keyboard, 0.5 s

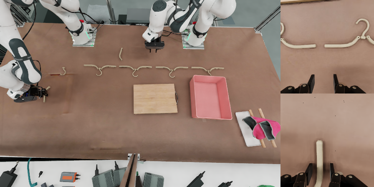R -760 918 292, -1 100 0, -99 -1 -17, 38. L 103 781 610, 0 100 0, -100 0 5, 41. Camera 932, 0 95 32, 100 0 0

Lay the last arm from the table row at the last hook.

R> f1 x38
